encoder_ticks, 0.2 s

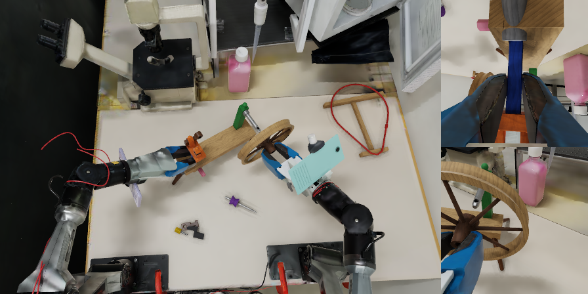R joints -15 46 -30 63 46 59, 297 -174 187, 78 45 -44, 49 -87 -2, 23. L joints 0 77 -48 -53 54 47, 307 49 157, 30 -71 -64, 91 42 -5, 16. Camera 46 -24 984, 32 -1 -95, -7 -100 -1
1875,2573,1710,2766,2568,2724,23,2046,2926,1501,1444,2660,2583,16

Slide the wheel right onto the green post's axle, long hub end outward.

1906,2593,1696,2770,2535,2733,0,2046,2926,1501,1444,2660,2583,0
